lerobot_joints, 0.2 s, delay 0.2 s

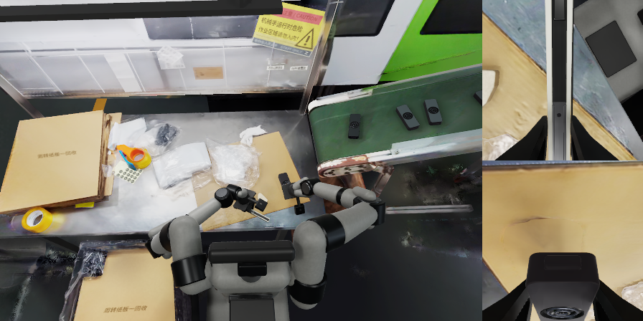R joints -53 52 -85 -90 -91 -21 -20, 419 -208 74, 37 10 -92, -24 97 1, 43. L joints -11 33 -49 -117 -44 20 -82, 326 -19 80, -19 -30 -93, -86 51 1, 17. Camera -130 16 1290, 51 0 -86, -2 -100 -1
{"right_j1.pos": -52.6, "right_j2.pos": 51.6, "right_j3.pos": -85.0, "right_j4.pos": -89.8, "right_j5.pos": -90.8, "right_j6.pos": -20.9, "right_j7.pos": -20.1, "right_grip.pos": 48, "left_j1.pos": -11.4, "left_j2.pos": 33.3, "left_j3.pos": -49.4, "left_j4.pos": -116.5, "left_j5.pos": -44.1, "left_j6.pos": 20.4, "left_j7.pos": -81.8, "left_grip.pos": 19}

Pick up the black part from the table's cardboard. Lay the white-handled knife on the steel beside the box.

{"right_j1.pos": -56.0, "right_j2.pos": 52.0, "right_j3.pos": -86.7, "right_j4.pos": -95.6, "right_j5.pos": -89.8, "right_j6.pos": -22.3, "right_j7.pos": -23.1, "right_grip.pos": 0, "left_j1.pos": -12.6, "left_j2.pos": 44.0, "left_j3.pos": -44.4, "left_j4.pos": -123.4, "left_j5.pos": -36.8, "left_j6.pos": 18.5, "left_j7.pos": -81.7, "left_grip.pos": 0}
